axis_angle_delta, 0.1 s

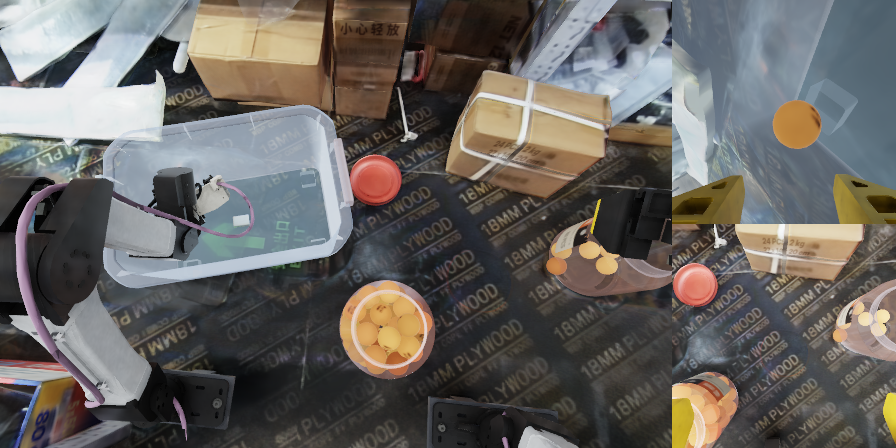R 276 -322 481, 45 -2 -89, -2 -100 1, 94. L 371 366 100, 52 46 -72, -60 -40 -69, 46. Camera 142 0 844, 26 3 -96, 10 -100 0

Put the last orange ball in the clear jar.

right position: 0.0 0.0 0.0
left position: 0.9 0.8 -1.8; rotation: -0.85 0.30 -0.43 0.3
